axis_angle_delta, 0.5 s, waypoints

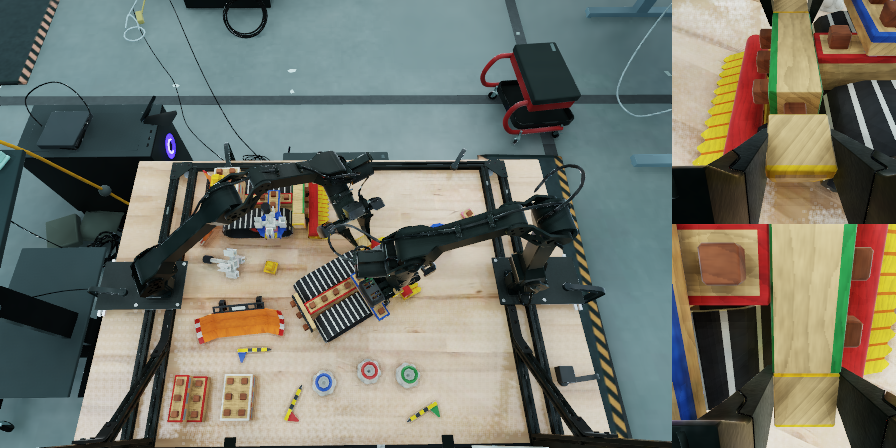R -23 -129 76, 0 1 -100, 49 -87 -1, 31. L 97 -59 71, -74 -43 -51, -50 87 0, 31. Camera -304 19 1016, 43 -1 -90, -1 -100 0

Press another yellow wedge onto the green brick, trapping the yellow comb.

right position: 0.5 0.3 0.1; gripper: 0.0
left position: -1.1 -0.6 0.1; rotation: 0.26 0.91 -0.34 0.7; gripper: 0.0
